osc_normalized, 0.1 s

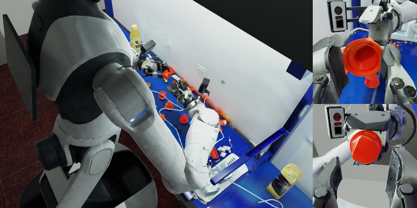R 336 -25 192, 8 99 14, -4 15 -99, 49. L 327 27 203, 27 -95 16, -96 -27 2, 36. Camera -170 -635 941, 37 54 -75, 82 -57 0

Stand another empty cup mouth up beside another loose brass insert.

[0.011, -0.028, -0.002, -0.022, -0.014, 0.001, 0.18, -0.009, 0.031, -0.011, 0.017, 0.007, 0.006, 0.63]
